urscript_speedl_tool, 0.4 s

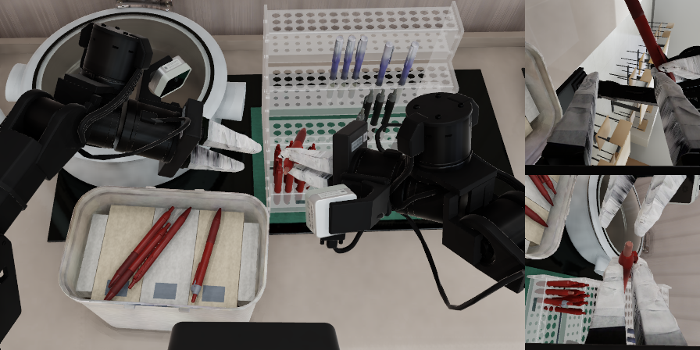R 41 551 346, -83 37 43, -7 -82 57, 9. L -18 569 370, 91 41 0, 40 -91 -7, 45. Camera 854, 1 86 52, 100 -2 0

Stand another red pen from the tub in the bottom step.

speedl(in_tool([-0.155, 0.011, -0.007, -0.14, -0.14, 1.32]), a=5) # right
rq_move(255) # right
speedl(in_tool([-0.050, -0.031, -0.015, 0.47, 0.00, 1.28]), a=5) # left
rq_move(140) # left
